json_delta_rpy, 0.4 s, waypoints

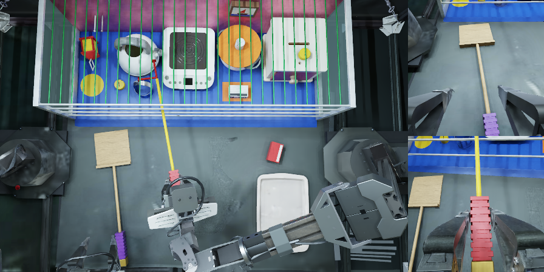R -44 53 151, 73 24 -64, 18 -97 -16, 23. L -197 241 112, 81 3 -58, 2 -100 -2, 53. Camera -1 -7 853, 9 -2 -100, 0 -100 2

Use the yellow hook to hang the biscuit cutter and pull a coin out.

{"right": {"position": {"x": 12.4, "y": 47.4, "z": 6.2}, "rotation": {"roll": 0.0, "pitch": 5.5, "yaw": 0.5}, "grip": 0.00}, "left": {"position": {"x": 0.0, "y": -0.1, "z": 0.0}, "rotation": {"roll": 0.0, "pitch": 0.0, "yaw": 0.1}, "grip": 0.90}}
